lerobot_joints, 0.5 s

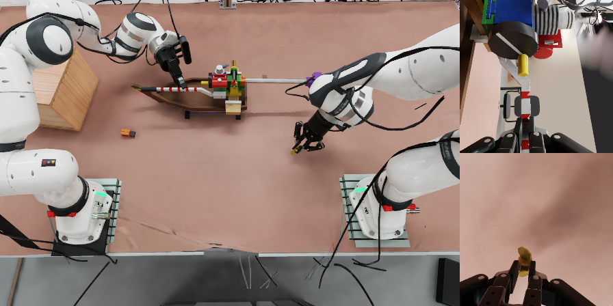R joints 13 -4 30 -166 71 144 33, 175 -253 61, -32 42 -85, -82 -57 2, 18. L joints 5 60 -30 -84 -37 72 45, 378 165 178, -88 -47 2, 2 -1 100, 12. Camera -225 8 1027, 37 -1 -93, -2 -100 0
{"right_j1.pos": 13.1, "right_j2.pos": -3.9, "right_j3.pos": 30.0, "right_j4.pos": -165.6, "right_j5.pos": 70.5, "right_j6.pos": 143.9, "right_j7.pos": 32.7, "right_grip.pos": 20, "left_j1.pos": 5.4, "left_j2.pos": 60.0, "left_j3.pos": -29.8, "left_j4.pos": -83.8, "left_j5.pos": -37.1, "left_j6.pos": 72.4, "left_j7.pos": 45.3, "left_grip.pos": 13}

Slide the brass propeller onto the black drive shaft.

{"right_j1.pos": 2.8, "right_j2.pos": -22.5, "right_j3.pos": 19.1, "right_j4.pos": -166.8, "right_j5.pos": 55.4, "right_j6.pos": 121.5, "right_j7.pos": 58.3, "right_grip.pos": 0, "left_j1.pos": 5.4, "left_j2.pos": 60.0, "left_j3.pos": -29.8, "left_j4.pos": -83.8, "left_j5.pos": -37.1, "left_j6.pos": 72.4, "left_j7.pos": 45.3, "left_grip.pos": 0}
